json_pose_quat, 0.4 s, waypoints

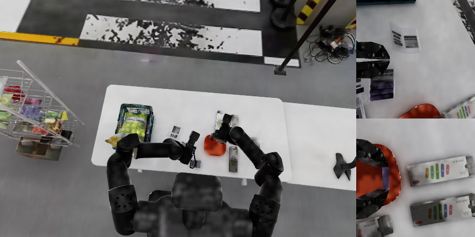R 472 -184 41, 10 -3 -99, -29 -96 0, 48. L 415 41 78, 47 8 -88, -32 -91 -25, 2. Camera 36 59 1457, 37 2 -93, 8 -100 1
{"right": {"position": [0.472, -0.184, 0.041], "rotation": [0.007, 0.988, -0.145, 0.054], "gripper": 0.048}, "left": {"position": [0.415, 0.041, 0.078], "rotation": [0.087, -0.950, 0.191, -0.231], "gripper": 0.002}}

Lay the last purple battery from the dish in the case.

{"right": {"position": [0.450, -0.138, 0.064], "rotation": [-0.082, 0.930, -0.357, -0.016], "gripper": 0.044}, "left": {"position": [0.414, 0.041, 0.078], "rotation": [0.087, -0.950, 0.191, -0.232], "gripper": 0.000}}
